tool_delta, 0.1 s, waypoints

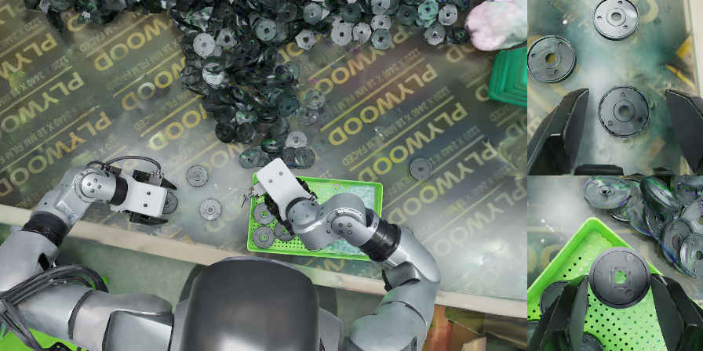R 42 822 60, -27 87 41, 82 -2 57, 42. L -168 850 32, 62 77 -17, -25 -1 -97, 57. Camera 878, 2 99 10, 100 -2 0

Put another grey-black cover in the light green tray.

R504492500502501499486 L495498496503500499501
